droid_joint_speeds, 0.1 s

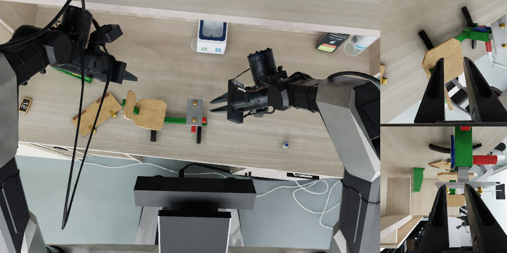R joints 25 123 -78 9 32 120, 375 -63 136, 3 71 -71, -100 4 0, 18. L joints -13 120 -100 40 -30 3, 429 156 196, 10 -59 -80, -36 -77 52, 18. Camera 152 -2 830, 23 0 -97, 2 -100 0

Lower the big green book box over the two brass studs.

[-0.17, -0.24, 0.19, -0.03, -0.15, -0.14, 0.83, 0.20, -0.08, 0.32, -0.36, -0.14, -0.56, 0.73]
